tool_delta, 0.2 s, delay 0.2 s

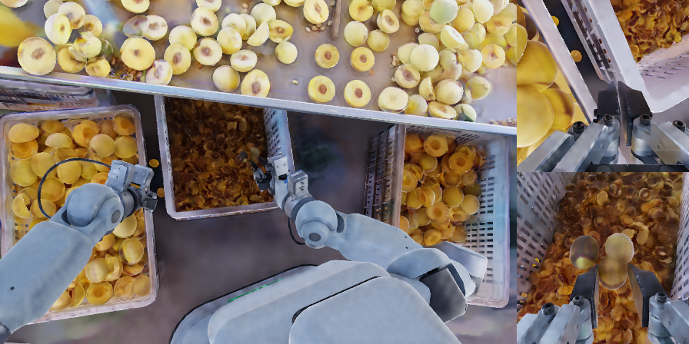R 180 1195 238, -37 70 61, 91 15 39, 25. L -85 1150 133, 30 93 20, 92 -23 -30, 4. Camera 1455, 15 97 17, 99 -16 0

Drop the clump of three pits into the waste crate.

R501500500500500500527 L498495526505499501499
